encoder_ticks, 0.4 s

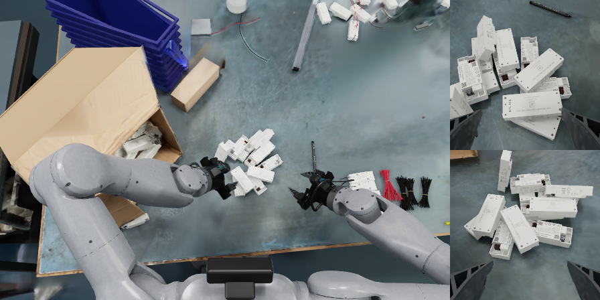R joints -77 6 38 -123 65 7 8, 345 -213 164, 51 52 -68, 72 -70 0, 62. L joints -27 -62 62 -122 -104 -6 15, 369 4 161, 37 -54 -75, -85 -53 -4, 65. Camera 50 34 1220, 36 -1 -93, 0 -100 1
1175,2112,2476,645,2786,2128,2139,62,1741,1338,2755,662,865,1981,2223,65

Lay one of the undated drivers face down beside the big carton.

1175,2112,2476,645,2786,2128,2139,62,1744,1210,2703,832,879,2093,2039,63
